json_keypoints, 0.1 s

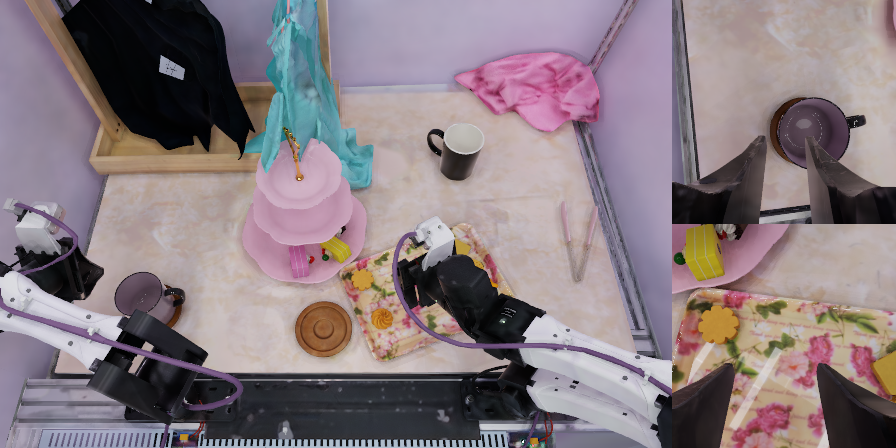R 216 -123 94, 77 46 -44, 49 -87 -5, 62. L 175 432 206, 79 -13 -60, -11 -99 8, 29. Camera -180 -23 954, 50 4 -86, 1 -100 -5
{"right": {"points": [123.6, -178.4, 147.1, 195.4, -87.2, 95.9, 236.1, -158.7, 91.8]}, "left": {"points": [80.0, 447.9, 277.3, 172.3, 407.4, 207.7, 177.7, 456.3, 203.8]}}

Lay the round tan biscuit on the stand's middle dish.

{"right": {"points": [131.2, -236.2, 140.4, 176.2, -130.2, 85.7, 235.7, -192.2, 82.1]}, "left": {"points": [80.1, 447.8, 277.3, 172.4, 407.1, 207.7, 177.8, 456.4, 203.7]}}
